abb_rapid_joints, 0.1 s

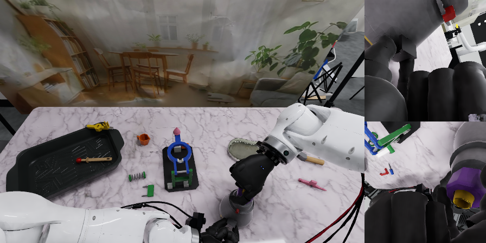R joints -17 -35 -8 -83 -125 -31 -84, 345 -184 151, 0 0 -100, 46 -89 0, 52, tips -31 -116 189, -15 -188 202, -24 -135 99, -2 -129 88, 10 -129 84. L joints 44 -71 20 -83 157 14 8, 277 -166 29, 74 -45 -49, -52 -86 0, 15, tips -9 143 195, 2 160 183, -23 135 90, -9 132 79, 7 126 76. Camera 96 -11 705, 68 0 -73, 0 -100 1
T_ROB_R: MoveAbsJ [-17.0,-35.1,-8.0,-82.9,-125.0,-30.9,-84.3], vmax, fine, tool0;
T_ROB_R: g_MoveTo 52.3;
T_ROB_R: Set_thumb [-31.0,-116.0,189.3];
T_ROB_R: Set_index [-14.7,-187.7,202.2];
T_ROB_R: Set_middle [-23.8,-134.8,98.7];
T_ROB_R: Set_ring [-2.5,-129.2,88.3];
T_ROB_R: Set_little [10.4,-128.7,84.2];
T_ROB_L: MoveAbsJ [44.3,-70.9,19.9,-82.5,156.6,13.9,8.0], vmax, fine, tool0;
T_ROB_L: g_MoveTo 15.4;
T_ROB_L: Set_thumb [-8.7,143.1,195.0];
T_ROB_L: Set_index [1.6,160.0,183.4];
T_ROB_L: Set_middle [-22.6,134.6,89.7];
T_ROB_L: Set_ring [-9.5,132.1,79.2];
T_ROB_L: Set_little [6.8,125.9,75.8];

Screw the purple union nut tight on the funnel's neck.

T_ROB_R: MoveAbsJ [-15.1,-34.7,-10.9,-83.5,-123.8,-30.1,-83.5], vmax, fine, tool0;
T_ROB_R: g_MoveTo 46.4;
T_ROB_R: Set_thumb [-29.5,-117.2,189.3];
T_ROB_R: Set_index [-13.5,-186.0,201.8];
T_ROB_L: MoveAbsJ [44.3,-70.8,20.0,-82.6,156.4,13.6,8.2], vmax, fine, tool0;
T_ROB_L: g_MoveTo 0.7;
T_ROB_L: Set_thumb [-9.3,143.6,194.9];
T_ROB_L: Set_index [1.6,160.2,183.5];
